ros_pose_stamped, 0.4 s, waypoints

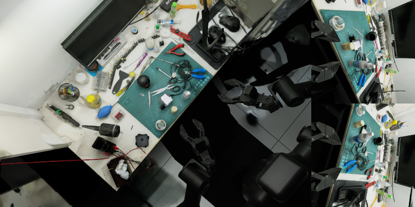R 391 -222 135, 72 20 -66, 26 -96 0, 69. L 407 24 107, 72 -33 -61, -41 -91 0, 60. Camera 513 160 1434, 7 -8 -99, -75 -66 0
right_pose: {position: {x: 0.3912, y: -0.2224, z: 0.1346}, orientation: {x: -0.904, y: -0.121, z: -0.406, w: 0.054}}
right_gripper: {position: 0.0693}
left_pose: {position: {x: 0.4067, y: 0.0240, z: 0.1073}, orientation: {x: 0.878, y: -0.188, z: 0.430, w: 0.093}}
left_gripper: {position: 0.0596}

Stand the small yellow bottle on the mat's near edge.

finished: true
